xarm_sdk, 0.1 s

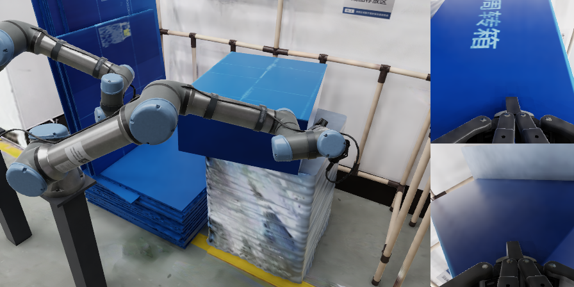R 584 -964 818, 78 45 -43, -57 25 -78, 0. L 468 -453 806, 89 -44 -12, 11 -6 99, 0. Camera -507 -1305 1463, 70 48 -54, 57 -82 1
right.set_servo_cartesian([583.8, -963.7, 817.8, -118.5, 26.9, -73.8])
right.set_gripper_position(0)
left.set_servo_cartesian([467.8, -452.8, 805.6, 97.1, -0.3, 63.5])
left.set_gripper_position(0)

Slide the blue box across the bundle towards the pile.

right.set_servo_cartesian([583.1, -961.0, 818.6, -118.5, 26.8, -73.7])
right.set_gripper_position(1)
left.set_servo_cartesian([467.6, -455.5, 805.6, 97.0, -0.2, 63.3])
